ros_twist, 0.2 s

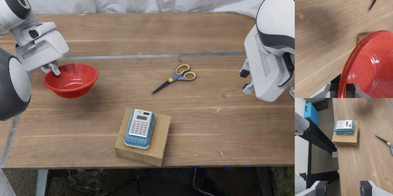R 396 -204 347, -13 33 -93, 97 -13 -18, 41. L 547 322 195, -56 -41 -72, -19 -79 59, 8. Camera 25 43 876, 53 -1 -85, -3 -100 0

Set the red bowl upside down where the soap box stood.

right_twist: {linear: {x: -0.005, y: 0.032, z: 0.025}, angular: {x: 0.31, y: 0.06, z: 0.20}}
right_gripper: {position: 0.042}
left_twist: {linear: {x: -0.060, y: -0.120, z: 0.065}, angular: {x: 0.04, y: 0.39, z: -0.15}}
left_gripper: {position: 0.000}
